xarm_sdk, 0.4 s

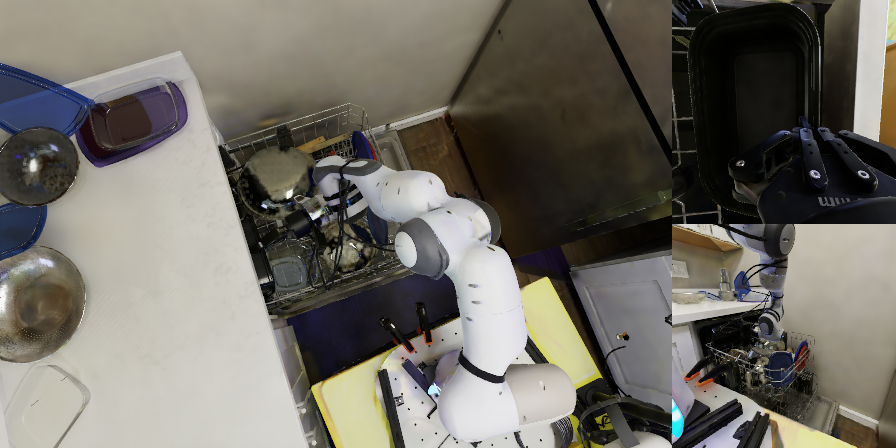R 520 358 -101, -14 98 11, -1 -12 99, 3. Camera 276 224 1160, 17 -8 -98, -41 -91 0
arm.set_servo_cartesian([520.4, 358.5, -100.6, 83.5, 1.2, -172.2])
arm.set_gripper_position(31)

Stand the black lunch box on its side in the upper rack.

arm.set_servo_cartesian([523.2, 363.3, -113.3, 83.0, 1.5, -172.8])
arm.set_gripper_position(0)
